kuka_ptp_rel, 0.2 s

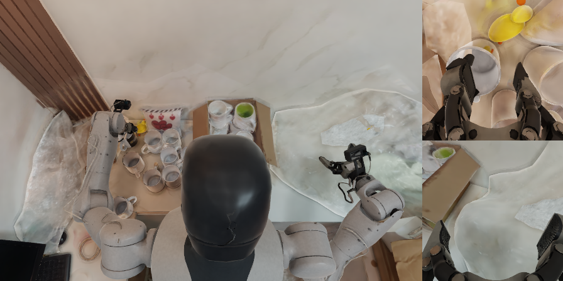R joints -95 -69 148 -119 -13 -47 73, 359 -441 284, 88 38 -27, 40 -92 0, 121. L joints 48 -52 -73 -76 46 -1 -80, 534 403 109, 36 -2 -93, -8 -100 0, 49. Camera -44 7 1221, 43 1 -90, 1 -100 -1

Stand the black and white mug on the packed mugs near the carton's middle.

L: PTP_REL {A1 -0.20, A2 1.83, A3 4.72, A4 1.82, A5 -2.95, A6 1.08, A7 4.33}
L: GRIP(47.9)
